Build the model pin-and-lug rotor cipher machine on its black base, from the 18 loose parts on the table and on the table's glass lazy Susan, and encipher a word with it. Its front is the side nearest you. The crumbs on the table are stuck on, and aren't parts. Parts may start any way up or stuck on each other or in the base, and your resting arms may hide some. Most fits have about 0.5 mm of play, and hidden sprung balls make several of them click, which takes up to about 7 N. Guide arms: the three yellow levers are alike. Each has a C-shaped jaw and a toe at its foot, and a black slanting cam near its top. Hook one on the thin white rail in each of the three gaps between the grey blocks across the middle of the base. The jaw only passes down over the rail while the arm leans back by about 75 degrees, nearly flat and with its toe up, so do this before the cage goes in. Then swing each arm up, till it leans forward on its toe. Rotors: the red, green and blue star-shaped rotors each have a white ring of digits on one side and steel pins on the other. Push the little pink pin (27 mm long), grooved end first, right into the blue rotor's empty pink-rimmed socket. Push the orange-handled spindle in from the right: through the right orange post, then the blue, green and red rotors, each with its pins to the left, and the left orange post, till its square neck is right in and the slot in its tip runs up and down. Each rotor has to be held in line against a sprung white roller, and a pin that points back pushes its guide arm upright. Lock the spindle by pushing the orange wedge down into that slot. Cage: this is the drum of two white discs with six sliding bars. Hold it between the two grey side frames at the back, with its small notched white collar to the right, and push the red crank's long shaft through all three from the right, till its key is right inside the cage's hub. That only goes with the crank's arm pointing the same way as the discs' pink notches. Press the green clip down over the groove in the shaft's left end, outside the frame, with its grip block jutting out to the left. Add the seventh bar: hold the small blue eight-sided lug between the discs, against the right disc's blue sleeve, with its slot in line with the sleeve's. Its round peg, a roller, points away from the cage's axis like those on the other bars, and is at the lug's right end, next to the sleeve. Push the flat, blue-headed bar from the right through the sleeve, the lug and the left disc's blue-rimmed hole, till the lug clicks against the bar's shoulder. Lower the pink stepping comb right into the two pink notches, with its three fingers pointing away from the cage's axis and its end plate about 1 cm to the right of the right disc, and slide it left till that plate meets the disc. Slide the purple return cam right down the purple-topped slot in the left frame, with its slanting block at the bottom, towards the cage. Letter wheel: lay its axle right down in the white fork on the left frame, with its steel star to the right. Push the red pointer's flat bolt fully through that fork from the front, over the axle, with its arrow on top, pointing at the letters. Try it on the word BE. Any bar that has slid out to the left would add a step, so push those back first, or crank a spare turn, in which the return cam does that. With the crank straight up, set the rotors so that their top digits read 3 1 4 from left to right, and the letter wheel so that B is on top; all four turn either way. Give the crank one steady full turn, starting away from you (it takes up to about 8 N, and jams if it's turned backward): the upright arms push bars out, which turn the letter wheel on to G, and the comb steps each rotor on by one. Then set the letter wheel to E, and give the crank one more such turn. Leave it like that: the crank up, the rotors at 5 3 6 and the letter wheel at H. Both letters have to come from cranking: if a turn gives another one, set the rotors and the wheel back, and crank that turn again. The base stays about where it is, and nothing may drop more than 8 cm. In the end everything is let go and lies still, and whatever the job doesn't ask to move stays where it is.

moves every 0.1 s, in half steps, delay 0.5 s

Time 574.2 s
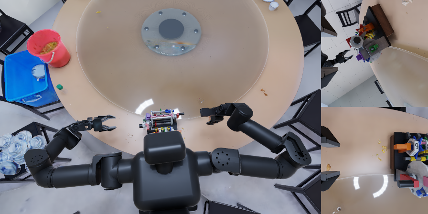C571 R574763321473596498492500600044e634686254 L428753315593533517501453588055e371690246

L500512490
L500510492500502504500
L500510492
L502508492498502502500
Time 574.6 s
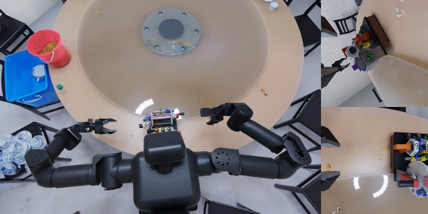C571 R574763321473596498492500600044e634686254 L428758310591539512508454588055e371690246

L502510492498504502500
L502510492
L500504496
hold
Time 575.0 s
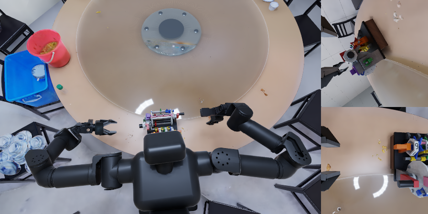C571 R574763321473596498492500600044e634686254 L427761309590541510511454588055e371691246

hold
hold
hold
hold
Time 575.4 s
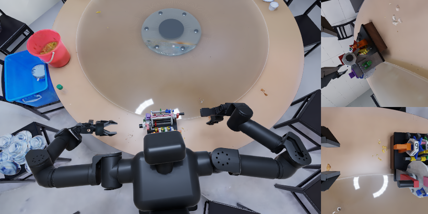C571 R574763321473596498492500600044e634686254 L427762308590543508513455588055e371691246

hold
hold
hold
hold
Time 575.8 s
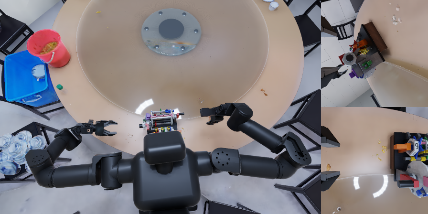C571 R574763321473596498492500600044e634686254 L427762308590542508513455588055e371691246

hold
hold
hold
hold
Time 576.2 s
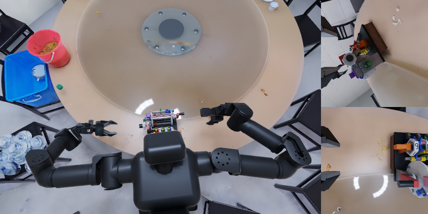C571 R574763321473596498492500600044e634686254 L427762307590542508513455588055e371691246

done
